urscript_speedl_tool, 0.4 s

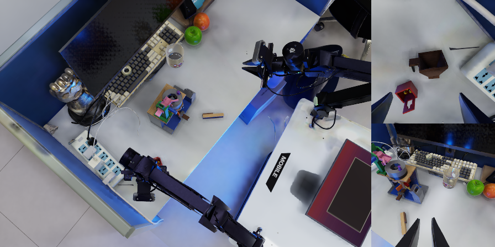R 211 1048 503, -86 47 20, 23 2 97, 14. L -154 1241 148, -13 99 2, -99 -13 3, 81. Camera 1332, 0 96 27, 100 0 0

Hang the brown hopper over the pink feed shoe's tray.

speedl(in_tool([0.000, 0.000, 0.000, 0.00, 0.00, 0.00]), a=5) # right
rq_move(215) # right
speedl(in_tool([0.027, 0.026, 0.034, 0.16, 0.04, -0.17]), a=5) # left
rq_move(17) # left
